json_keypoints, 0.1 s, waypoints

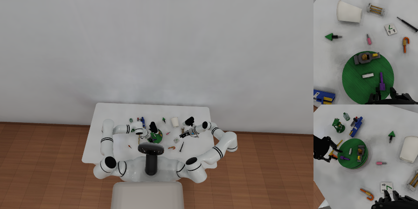R 326 -241 151, 10 44 -89, 68 -68 -26, 13. L 306 9 97, 10 -26 -96, -93 -36 0, 26. Camera -149 -22 1473, 50 0 -86, 1 -100 1
{"right": {"points": [314.2, -293.2, 257.8, 314.9, -229.1, 155.0, 337.6, -251.9, 146.3]}, "left": {"points": [293.9, 39.9, 212.3, 284.7, 0.6, 96.9, 327.8, 17.5, 97.0]}}

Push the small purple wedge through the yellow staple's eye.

{"right": {"points": [314.2, -292.7, 257.9, 314.2, -228.3, 155.2, 337.6, -251.8, 146.2]}, "left": {"points": [295.5, 36.9, 203.2, 286.9, -2.3, 88.0, 328.7, 14.1, 88.0]}}
